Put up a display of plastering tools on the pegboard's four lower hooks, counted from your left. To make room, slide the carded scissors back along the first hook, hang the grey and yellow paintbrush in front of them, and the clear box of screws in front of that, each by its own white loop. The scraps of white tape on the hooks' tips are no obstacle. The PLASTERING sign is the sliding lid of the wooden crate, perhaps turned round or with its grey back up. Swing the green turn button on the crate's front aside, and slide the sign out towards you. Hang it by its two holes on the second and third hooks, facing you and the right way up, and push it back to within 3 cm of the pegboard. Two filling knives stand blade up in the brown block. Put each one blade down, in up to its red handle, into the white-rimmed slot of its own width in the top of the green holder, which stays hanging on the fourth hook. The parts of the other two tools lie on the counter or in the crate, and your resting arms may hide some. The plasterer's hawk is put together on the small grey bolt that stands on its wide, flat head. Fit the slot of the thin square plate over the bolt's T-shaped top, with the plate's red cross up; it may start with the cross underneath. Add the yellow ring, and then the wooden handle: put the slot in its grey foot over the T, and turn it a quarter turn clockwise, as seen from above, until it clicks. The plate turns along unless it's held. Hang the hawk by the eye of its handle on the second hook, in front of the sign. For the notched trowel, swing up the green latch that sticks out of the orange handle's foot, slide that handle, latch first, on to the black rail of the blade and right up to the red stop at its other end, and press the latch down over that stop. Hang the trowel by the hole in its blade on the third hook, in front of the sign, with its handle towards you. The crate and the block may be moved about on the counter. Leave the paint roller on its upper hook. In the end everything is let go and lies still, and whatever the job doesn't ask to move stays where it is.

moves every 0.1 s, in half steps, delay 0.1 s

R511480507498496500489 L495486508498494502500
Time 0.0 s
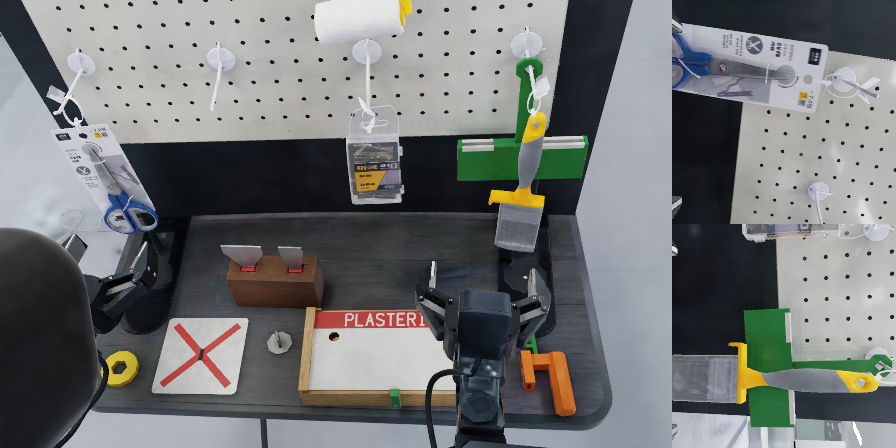C550 R523674374516504599599503484106e506651236 L414663387531491595594485468107e385655252

R521460512494490498489 L489472519496486506500
R538432519494486496474e584494499 L486450527497480508495e475498516
R546418522494484496480e607488506 L483440533497476510495e466498527
R542412527494482494471 L485430537497476512493
R540414525494482496481 L485426539495476512500
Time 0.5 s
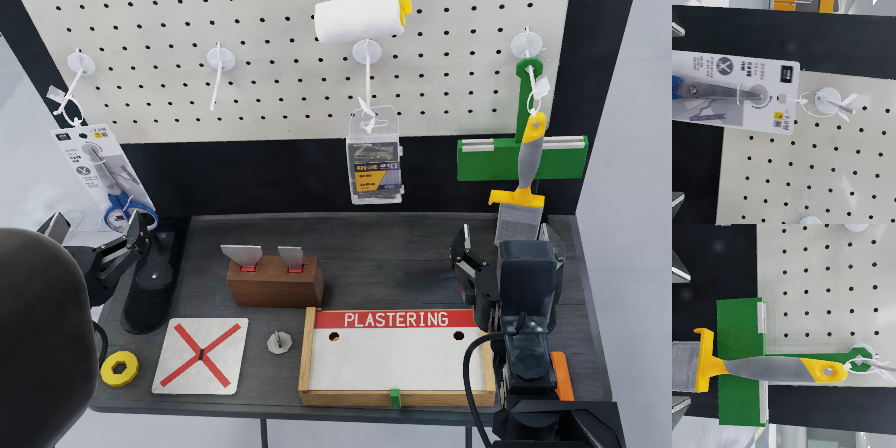C550 R529663377505511599600502494077e519650237 L409656393515498599598490485102e382654255

R538426521496486496474e578480524 L487430537497478510494e484496549
R534438519498490496483e570478523 L489436535499480508500e474494554
R522460526498492496487 L495458537499488508500
R514470531498496498495 L499470536502494504500
R512480529498496498500 L498484530e475490542
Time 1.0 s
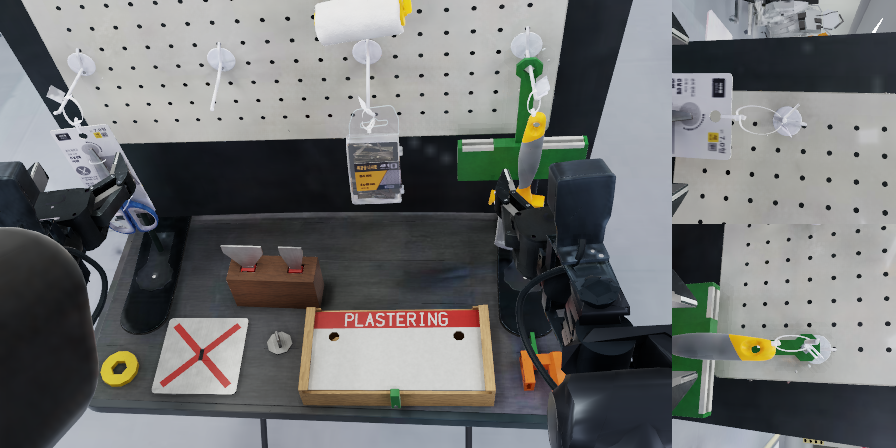C550 R536649383495516599600500505047e534646243 L405644402498503600600498502096e380653266

R507486517 L499492518e464488531
R505496514 L499492516
R499502516 L499496516500500502500
R497502518 L501498516
R497500516 L501498516e478490524
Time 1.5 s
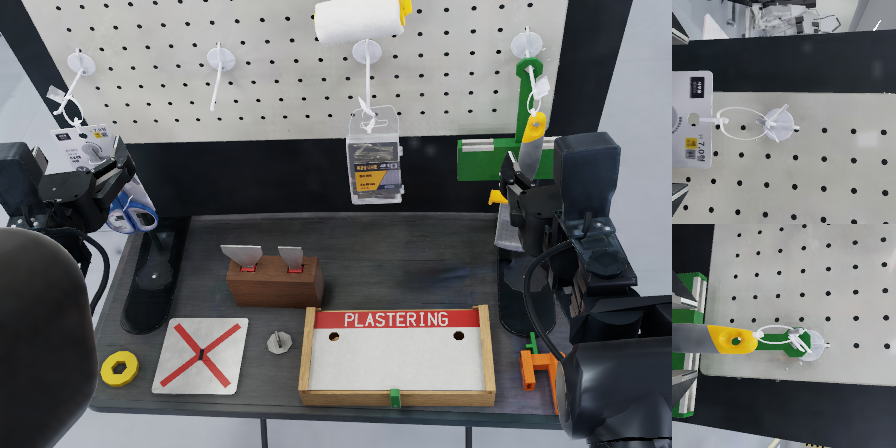C550 R537648387494517598600499506046e536645248 L405642406496502600600499504096e376652272

R499500516 L503500516e474488524
R497500516 L499496516
R497500512 L501496512
R498500506502500502463 L500498506500500500463
R500500502500500500463 L502498502500500498463
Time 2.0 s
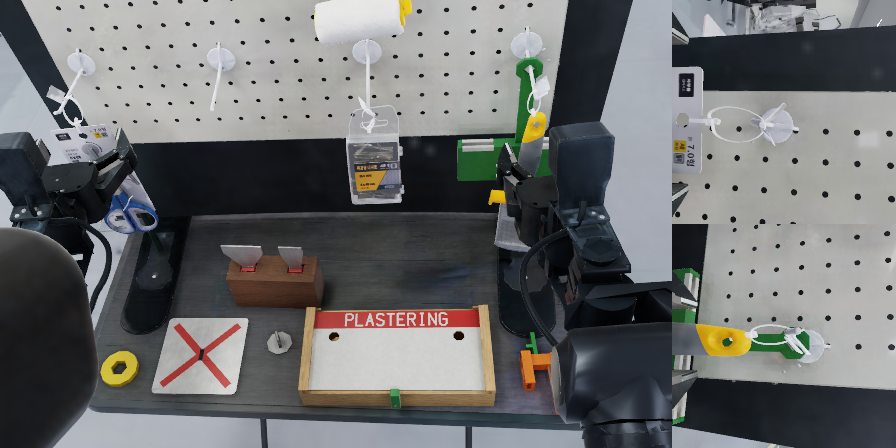C550 R537648390494516598600499506040e535645251 L405642410496502600600499504092e373650276

R500500502500500500474 L502500500500500498471
R500500502500500500488 L500500500500500500485e492496505
R498500500500500500488 L500500500500500500485e492496505
R500500500500500500488 L500500500500500500485
hold
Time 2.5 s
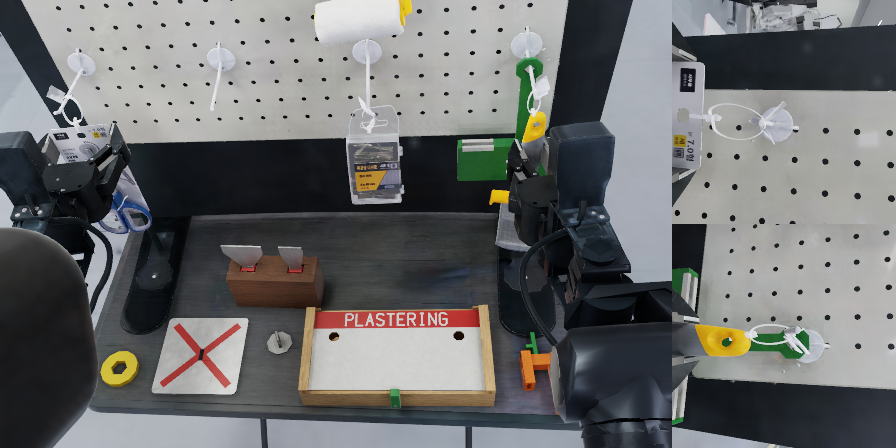C550 R537648391494516598600499506022e535645251 L405642410496503600600498504075e373650277

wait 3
R500490494494500500490 L505494510
R501480486486500501490 L508488519500502500490
R501478484486500501490 L509488533500506500490
R503480488490500501490 L507492542500510500490
R503486482484500501490 L503496536502508500490e489484535
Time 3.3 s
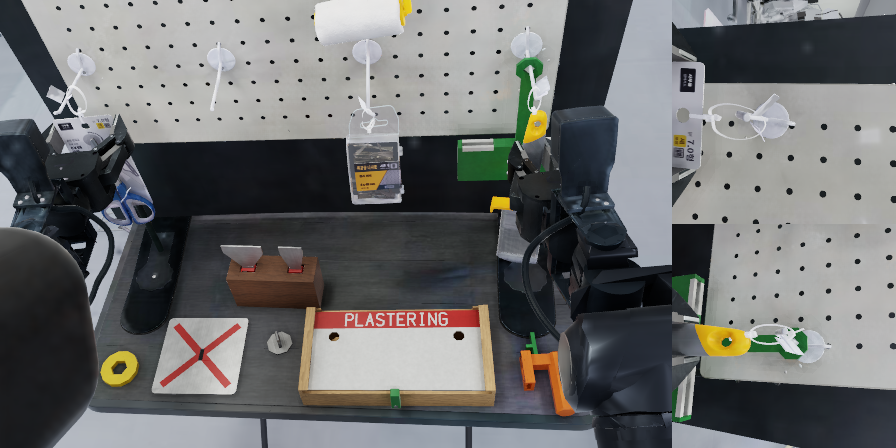C550 R537646388493525597600501507022e537644252 L406642414499504600600498501075e373649280

R502486476480500502490 L502494528502506500490e486484529
R502474474480500500490 L502502522
R500474470480502500490 L501504518
R499462466486502501490 L503504510502502500522
R499458460492500501490 L502500504502502500522
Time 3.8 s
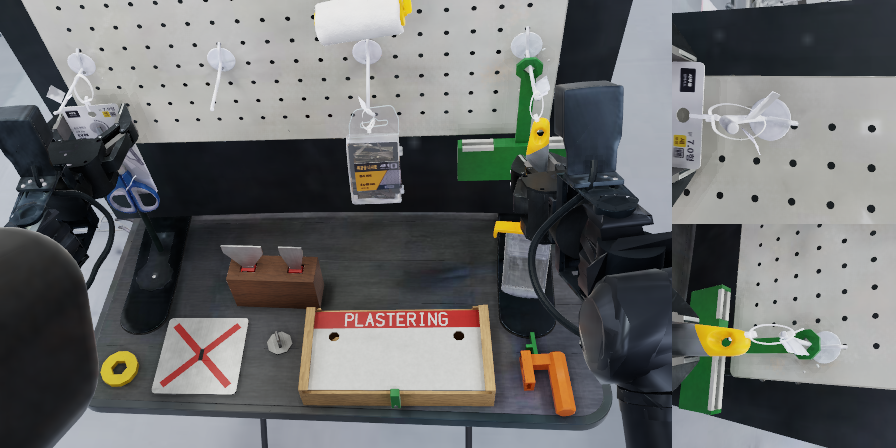C550 R536645381493542590600504506022e540643255 L406643420502503600600498498075e372647285

R479464464498498500490 L502498500500500502518
R455472469502496500490 L502498500500500502505
R432488483502494502490 L503498484
R427498494500492502490 L501498468e476502478
R420502498500490502490e489504507 L499502458e472504470
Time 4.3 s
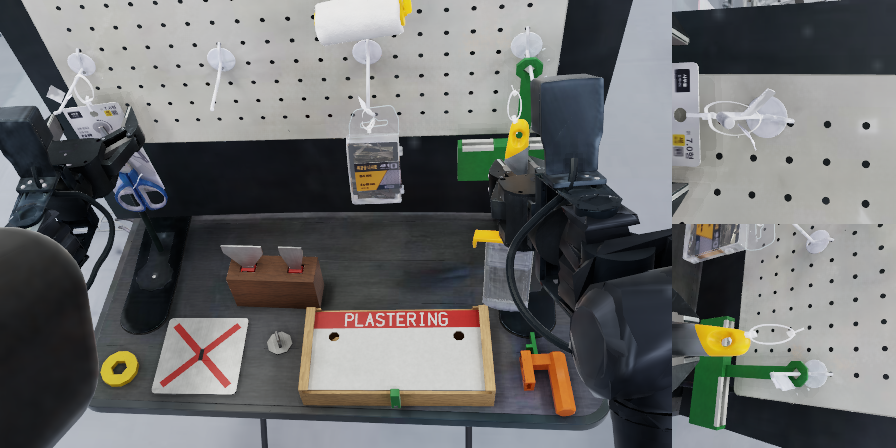C550 R527639373490545589600505508022e536644256 L407642418503502600600498497096e371647284

R422498500500492502490e492502507 L498504448
R424500498500492502490 L497506440
R422498498502490502490 L497508436
R444498498502492500490 L497508456
R446498500500494500490 L485512457500508500500
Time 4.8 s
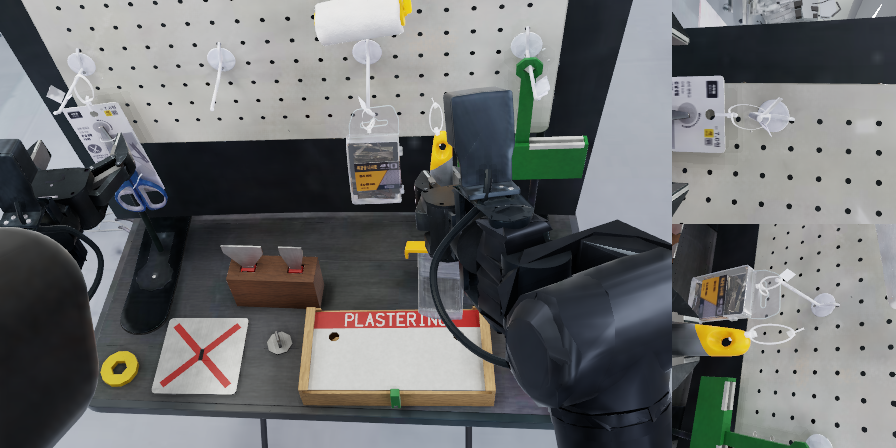C550 R509639373483545588599506516022e532646258 L406641406503502600600498497096e365648274

R436498501500494500490 L468514450502514500500
R418498500502490502490e497498514 L457520441500516502500
R444498500502494502490e513494509 L471520458498510502500
R448504500500494500490 L465520463500514502500
R436502503500492500490 L459518461502522500500
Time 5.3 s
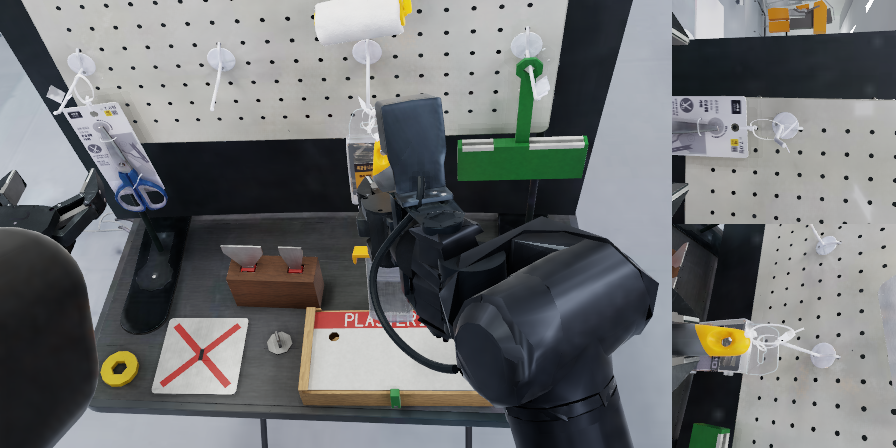C550 R494639373479544587598507520022e530646261 L400643395514500599599498486096e354645263

R420498504500490502490 L440526457502520502500
R446498504 L457526469500514502500
R446498504500494500490e504494522 L459528467500514502495
R438500507500494500490e504492526 L455520461502520502495
R424500506500490500490 L440528457502520504500
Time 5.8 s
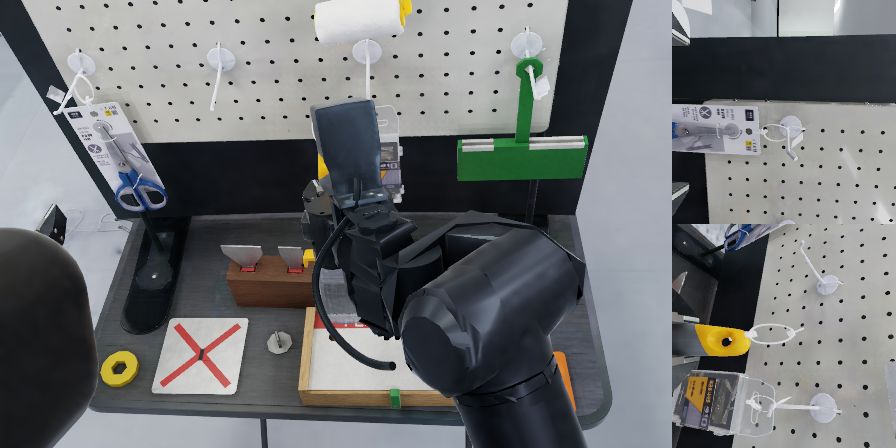C550 R481639374474544586597508525022e527646265 L392646388529496596596497471095e345639255

R444500504500494502490 L458524471500514502500
R446498506502494502490 L462524473498512502500
R437498511502494500490e492492529 L461516467502518500500
R421498510500490502490e489490539 L451522462502518502500e488486479
R446498506500492500490 L464522475500512502500
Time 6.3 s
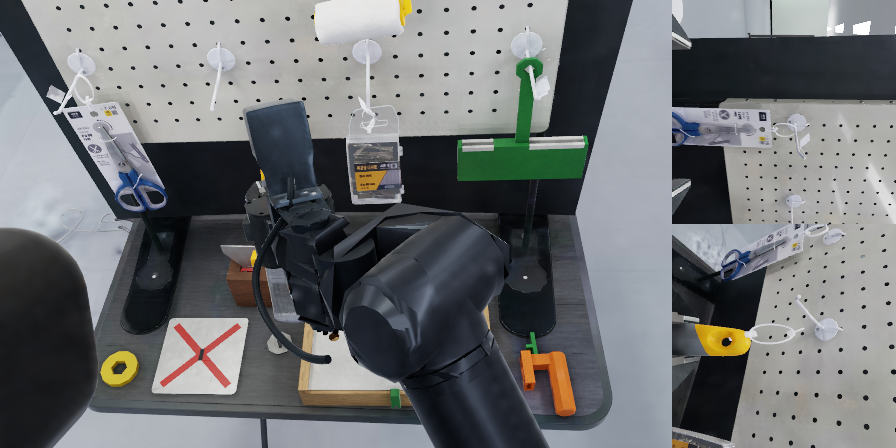C550 R464640376468544584595509531022e523645271 L380650378546494589589499454091e339633249

R448498508500494500490 L470516480500508500500
R437498513500494502490 L474512480502510500500
R423498514500492502490e483486541 L470514476502512502500
R447498510e503484534 L479510486500508500500
R449498512502494498490 L488506495
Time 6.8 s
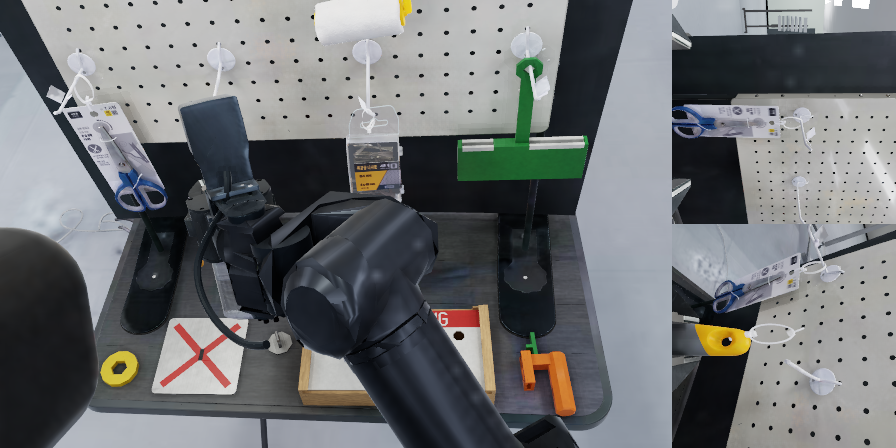C550 R450640378463543582593510536022e519644278 L374653373554492584584500446091e338632247

R439498515502492500490
R423498516500490502490
R449498512e493480537
R447496512500494500490e497476538
R441498519502494498490
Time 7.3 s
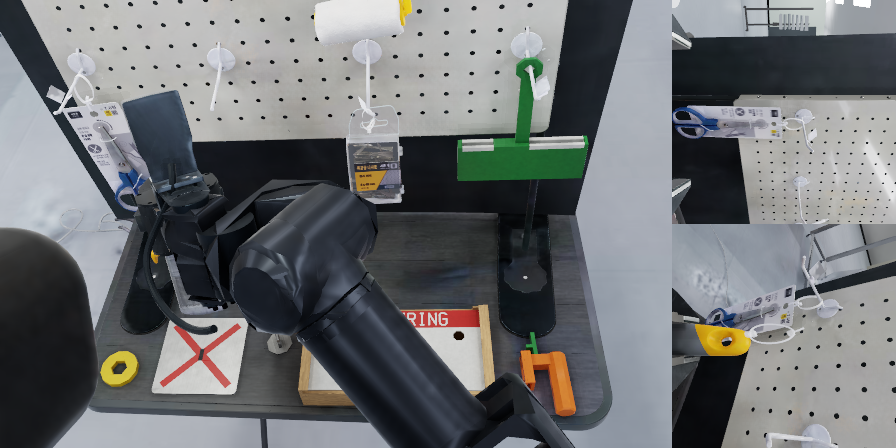C550 R435640381458543580590511541022e514640287 L372654373555493583583500445091e338632247

R425496518502492500490
R447498512502494502490e489476533
R451498512500494502490e495472537
R453500516
R447496514502494500490
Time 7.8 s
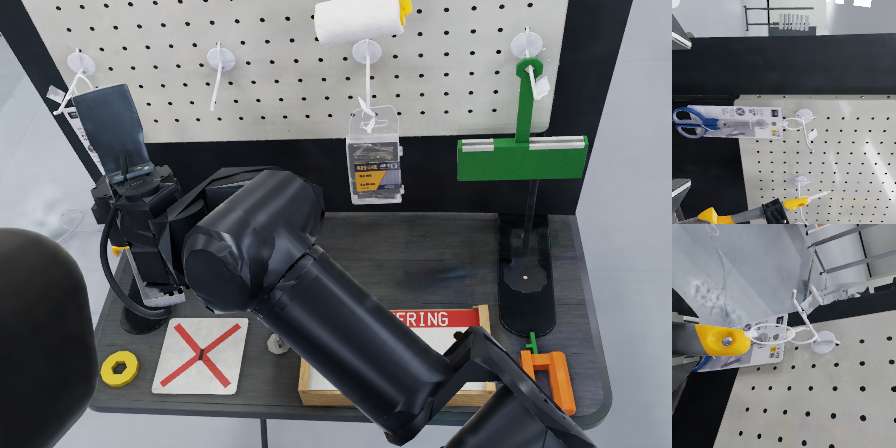C550 R422640385454542578588511546022e511635294 L372654373555493583583500445091e337631247

R455496512502494500490e488474531
R475500508e504472530
R481498508
R483500507500498498490
R478498506
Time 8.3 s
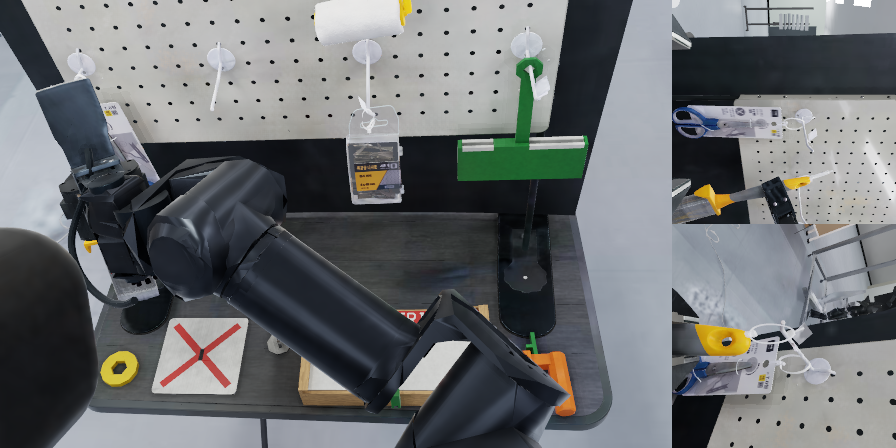C550 R412640387452542577587511549022e507629301 L372654373555493583583500445091e337631247

R482496505500498500490e506478522
R484498503e510474523
R491500507504498498490
R486500505
R488500503
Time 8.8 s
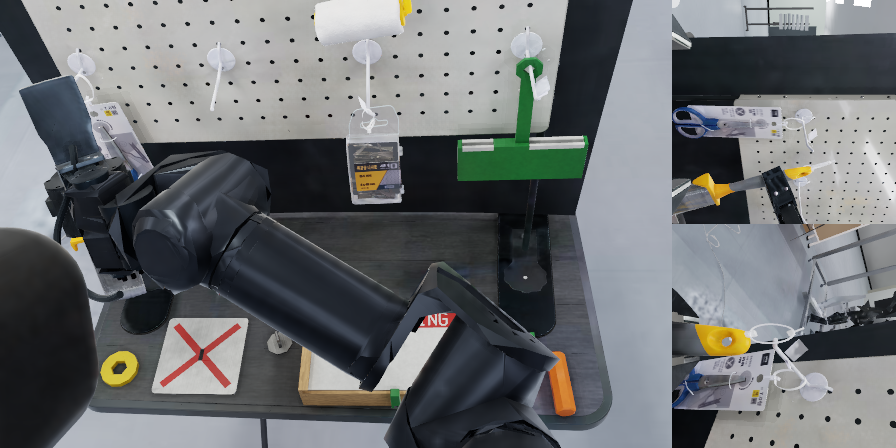C550 R408639388450542576586511550022e507625304 L372654373555493583583500445091e337631247

R492496501e505484514
Re509486511
R504500504
hold
hold
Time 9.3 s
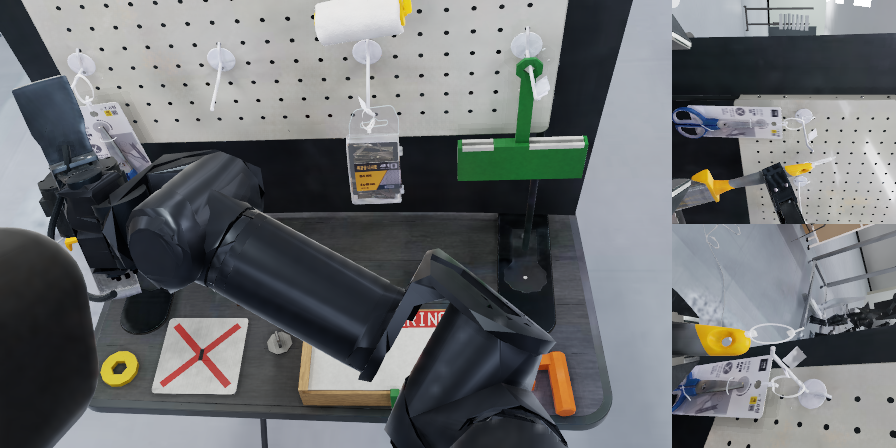C550 R407639388450542576586511550022e507624306 L372654373555493583583500445091e337631247

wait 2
R499506514
R496514526
R496514524
R497510516e501480516
R497508514e505478516
R501510518504498500490
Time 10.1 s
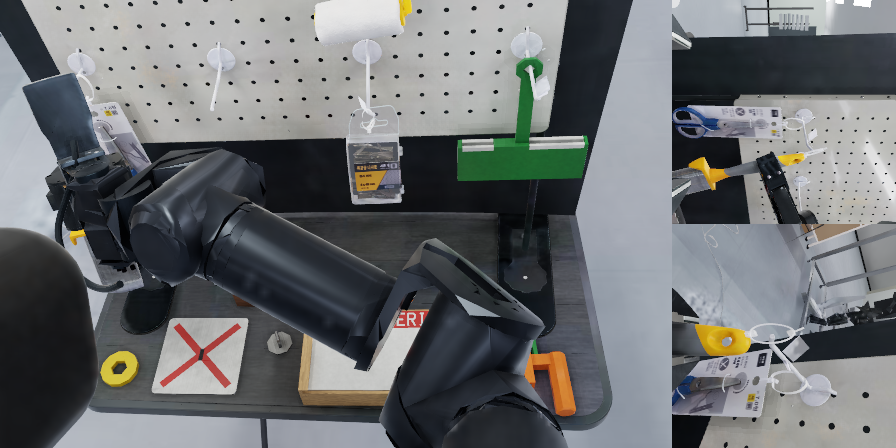C550 R406642393450542576586512550022e506622307 L372654373555493583583500445091e337631247

R498512522508498501490
R500514526514500501490
R496514528514500501490
R496514530512500503490
R499512532510500501490e489486509
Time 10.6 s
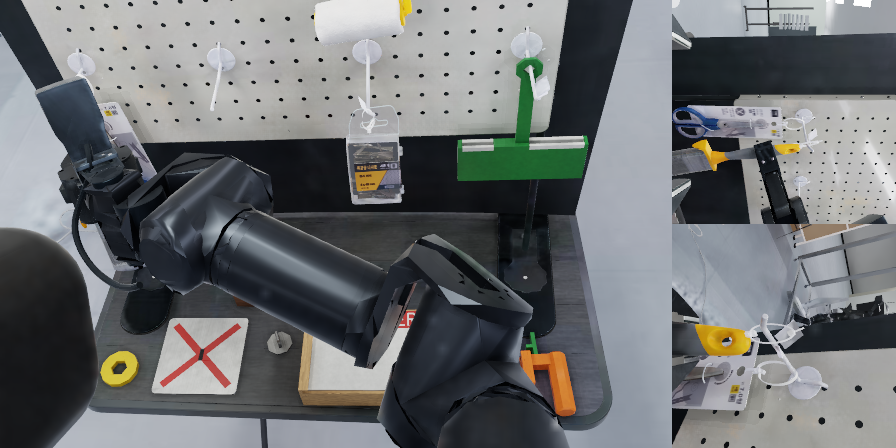C550 R406643400449532579585507552022e505620308 L372654373555493583583500445091e337631247

R500510530508500501490e489482513
R498502526508500499490
R497500514
R497502510502500500490
R499502512504500502490
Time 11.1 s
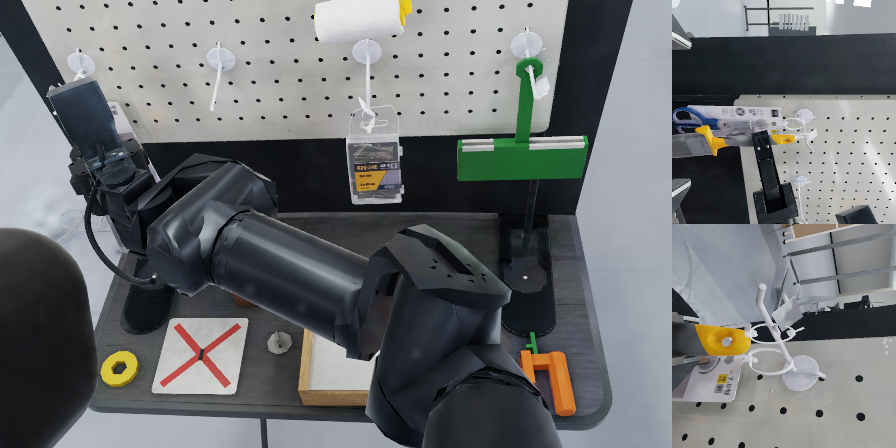C550 R406645406449528581585505552022e502618310 L372654373555493583583500445091e337631247

R499504514
R499506508
R496506504504498500490
R496510502
R498514500
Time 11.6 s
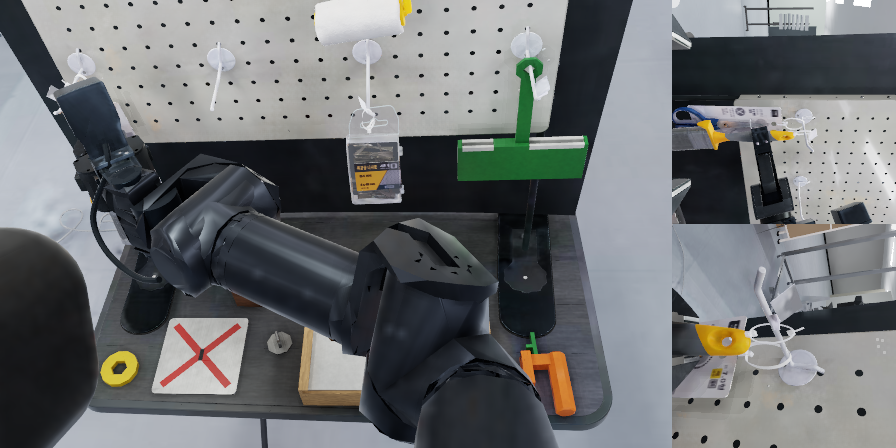C550 R406646409448524582585504552022e501617310 L372654373555493583583500445091e337631247

R498506500
hold
hold
hold
hold
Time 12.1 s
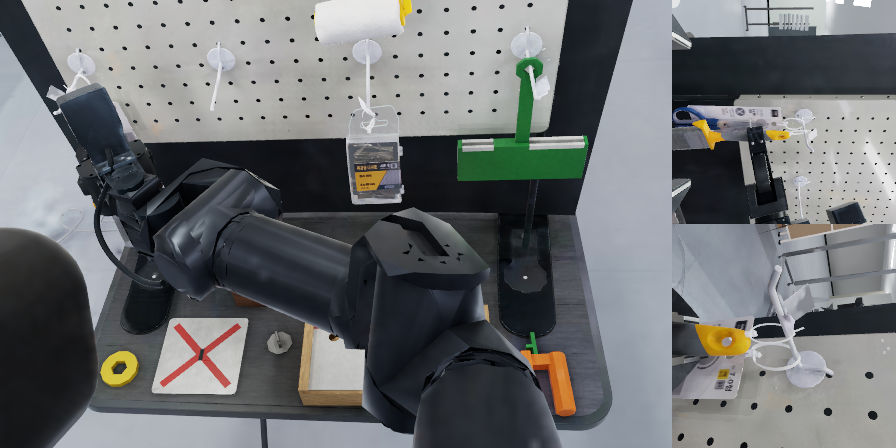C550 R406648409448524582585504553022e501615311 L372654373555493583583500445091e337631247

R500500500502502500520
R500500500502500500520
R498502498500500500516
hold
R514496477
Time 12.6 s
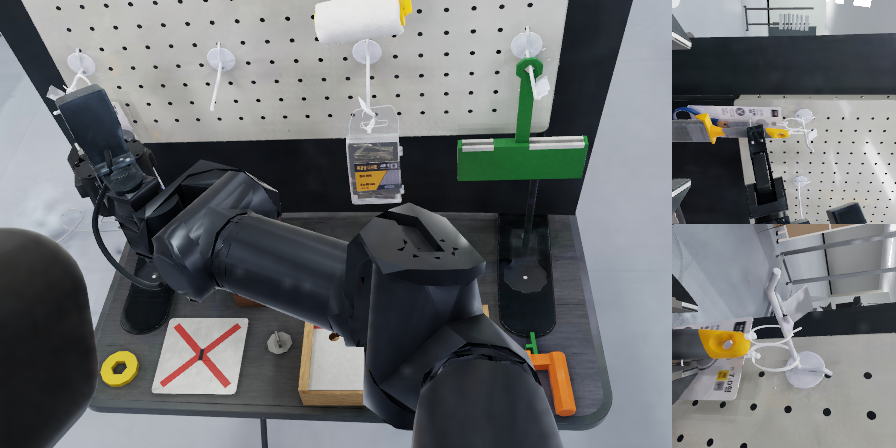C550 R406647409449524583585504552041e502615311 L372654373555493583583500445091e337631247

R529488456
R539492441
R541500437496498498500
R539504439494500498500
R542518447490504497495
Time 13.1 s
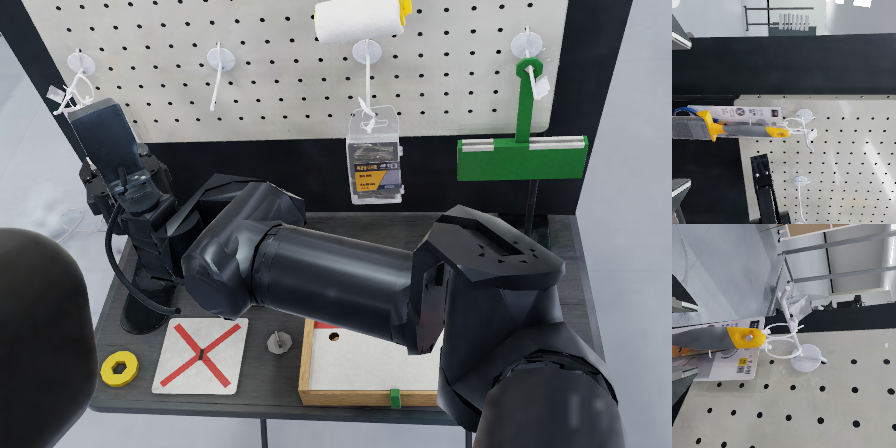C550 R414645398450524583586504551041e515616310 L372654373555493583583500445091e337631247

R546536452484504495495
R551544456481506493500
R536530471490504495500
R532530473488504497495
R544540468484508495495
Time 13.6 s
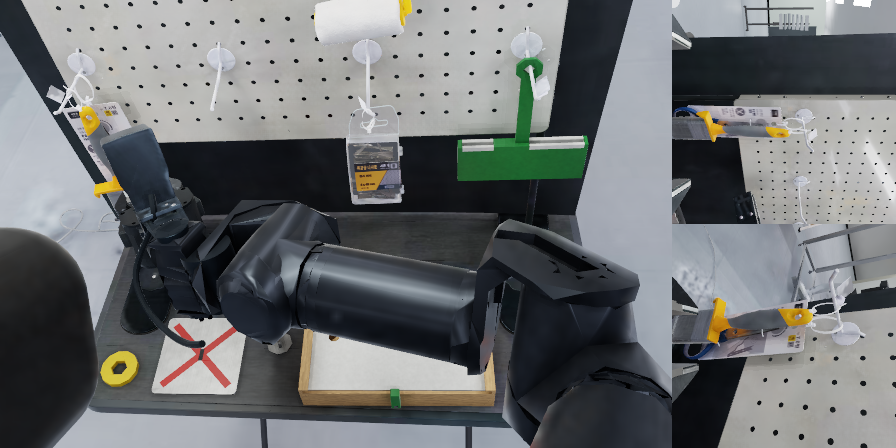C550 R425652388454536582588506547036e526617306 L372654373555493583583500445091e337631247

R553548464481508493500
R534532473488504495500
R536532475488506495494e521514480
R542538469484508495494e524516476
R551550464480508496500
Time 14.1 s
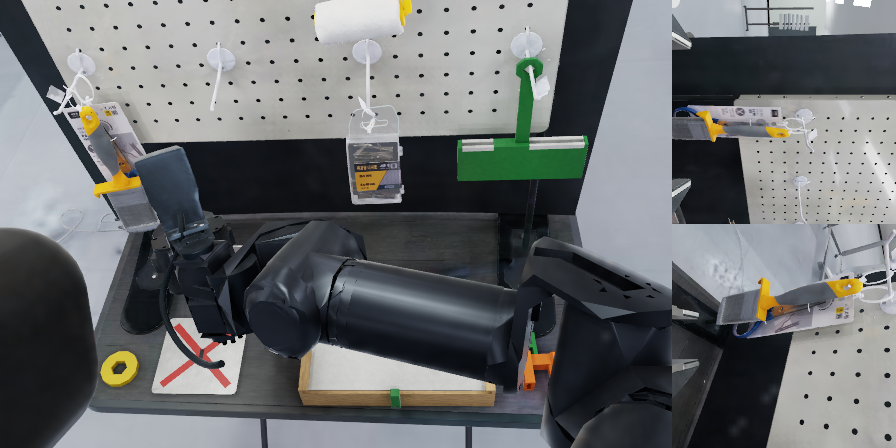C550 R434659382461547579591506541030e532618303 L372654373555493583583500445091e337631247

R536534475488506497500
R538532475488506495495
R544538466483506493495
R551546466481508493500
R534532475488506497500
